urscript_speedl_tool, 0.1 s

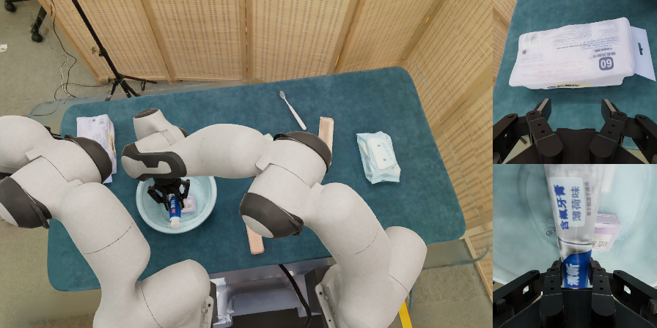R -253 1071 303, 11 83 -55, 98 -1 18, 30. L -658 1046 496, 46 86 23, 17 17 -97, 68. Camera 1142, -2 92 38, 100 2 0

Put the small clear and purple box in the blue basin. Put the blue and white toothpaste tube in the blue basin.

speedl(in_tool([0.000, 0.000, 0.000, 0.00, 0.00, 0.00]), a=5) # right
rq_move(254) # right
speedl(in_tool([0.000, 0.000, 0.000, 0.00, 0.00, 0.00]), a=5) # left
rq_move(50) # left
